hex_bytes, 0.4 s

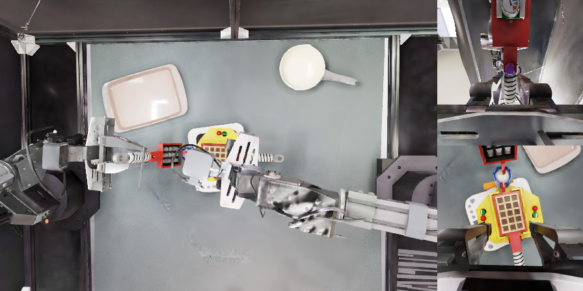R -18 626 -51, -37 92 14, 24 -5 97, 54. L -184 524 -37, 97 -22 -5, 6 1 100, 19. Camera 773, -6 100 -3, 100 6 0

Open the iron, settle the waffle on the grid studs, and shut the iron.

72487075E86EA69A860017D38109B67FDA9E7FFC1C
